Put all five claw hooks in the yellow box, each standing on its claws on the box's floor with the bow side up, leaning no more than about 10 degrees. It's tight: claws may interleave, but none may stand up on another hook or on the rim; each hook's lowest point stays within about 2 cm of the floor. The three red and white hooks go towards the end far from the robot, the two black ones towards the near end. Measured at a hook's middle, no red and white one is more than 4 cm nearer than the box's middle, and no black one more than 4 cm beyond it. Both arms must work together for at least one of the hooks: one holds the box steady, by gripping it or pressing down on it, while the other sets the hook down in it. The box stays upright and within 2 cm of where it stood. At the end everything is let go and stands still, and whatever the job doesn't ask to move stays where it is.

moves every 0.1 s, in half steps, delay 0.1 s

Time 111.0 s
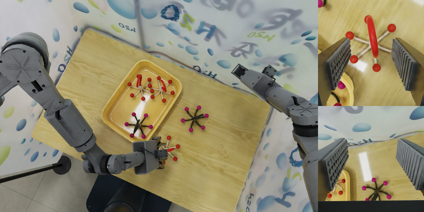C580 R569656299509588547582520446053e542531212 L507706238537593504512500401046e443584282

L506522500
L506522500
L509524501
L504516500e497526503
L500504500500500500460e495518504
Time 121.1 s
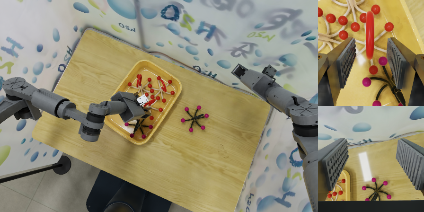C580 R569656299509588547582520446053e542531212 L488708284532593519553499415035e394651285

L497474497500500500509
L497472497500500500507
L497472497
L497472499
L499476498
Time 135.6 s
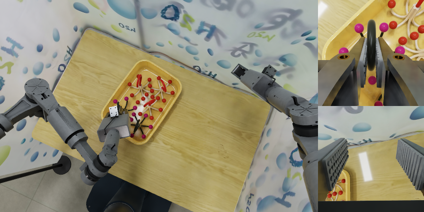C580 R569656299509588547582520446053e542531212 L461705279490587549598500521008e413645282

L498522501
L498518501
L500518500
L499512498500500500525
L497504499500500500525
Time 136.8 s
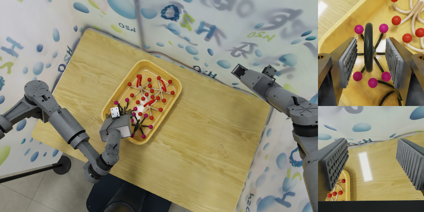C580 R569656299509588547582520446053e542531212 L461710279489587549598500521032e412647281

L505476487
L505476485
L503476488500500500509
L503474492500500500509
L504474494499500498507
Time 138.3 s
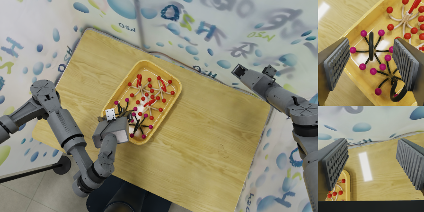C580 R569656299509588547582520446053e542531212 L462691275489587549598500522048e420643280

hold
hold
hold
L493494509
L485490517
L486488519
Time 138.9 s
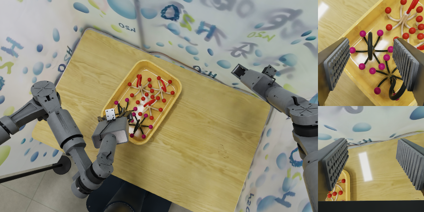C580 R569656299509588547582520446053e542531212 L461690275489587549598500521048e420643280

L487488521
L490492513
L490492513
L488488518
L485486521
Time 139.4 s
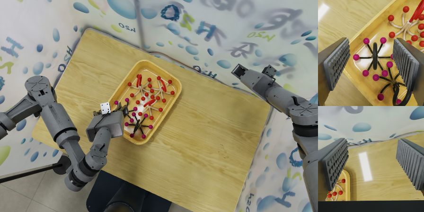C580 R569656299509588547582520446053e542531212 L458688280489587549598500521048e416642283

L484488520
L484488520
L485488521
L489488520
L486488519
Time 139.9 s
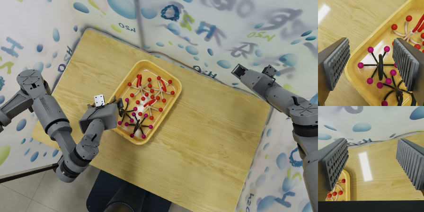C580 R569656299509588547582520446053e542531212 L454684285489587548598500521048e412640287

L486488519e484506504
L486488519e486508502
L487490516
L487490516
L489490515
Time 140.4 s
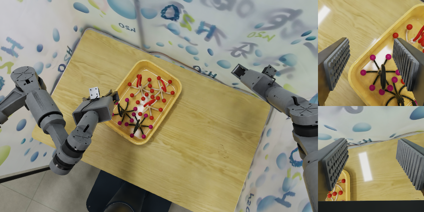C580 R569656299509588547582520446053e542531212 L451681290489587549598500521048e408640289

L490492513
L491492510e493508499
L494494511e494510496
L496498506
L494496507
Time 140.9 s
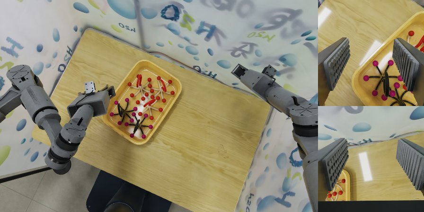C580 R569656299509588547582520446053e542531212 L448679293489587549598500521048e405640290

L494496507
L494496507
L496496506
L496496506
L496496506e498510494
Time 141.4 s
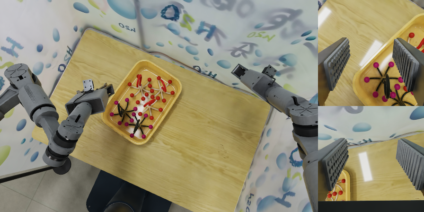C580 R569656299509588547582520446053e542531212 L447678295489587549598500522048e404640291

L496496506e499512492
hold
L496498502
L497498503
L498498505
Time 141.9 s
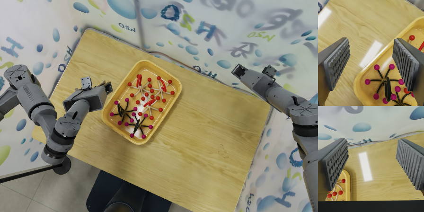C580 R569656299509588547582520446053e542531212 L446677296489587549598500522048e403641291

L497498503
L499498503
L497498503
L497496503
L497498503
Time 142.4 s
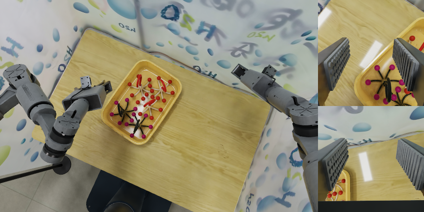C580 R569656299509588547582520446053e542531212 L446676297489587549598500522048e402641291

L497498503e500510494
L497498503e500510494
L497500503
hold
hold
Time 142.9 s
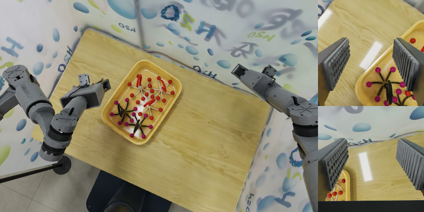C580 R569656299509588547582520446053e542531212 L444676298489586549598500522048e402641291

hold
hold
hold
hold
hold
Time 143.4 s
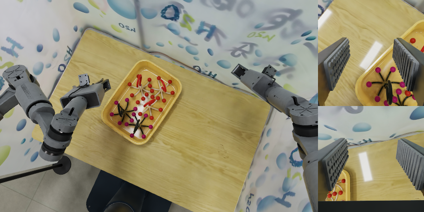C580 R569656299509588547582520446053e542531212 L444676298489586549598500522048e402641291

hold
hold
hold
hold
hold
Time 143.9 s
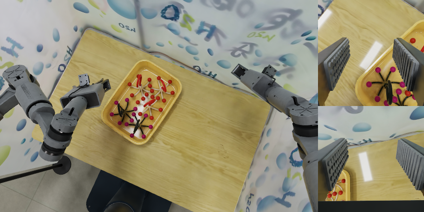C580 R569656299509588547582520446053e542531212 L444676298489586549598500522048e402641291

done
